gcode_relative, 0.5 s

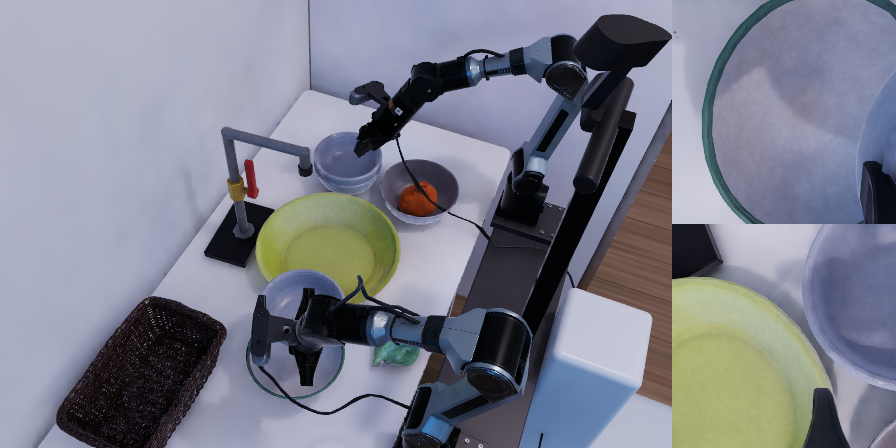R 333 -201 184, 46 15 -87, -28 -91 -31, 42. L 253 272 155, 33 -21 -92, 39 -85 34, 6. Camera -46 754 1186, 27 -57 -78, -90 -43 0

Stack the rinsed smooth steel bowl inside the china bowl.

T1 G91 G1 X20.2 Y-46.9 Z-6.9 A0.6 B0.1 C-5.3 S42.2
T2 G91 G1 X-5.4 Y31.7 Z-3.9 A-0.5 B0.2 C4.5 S0.0
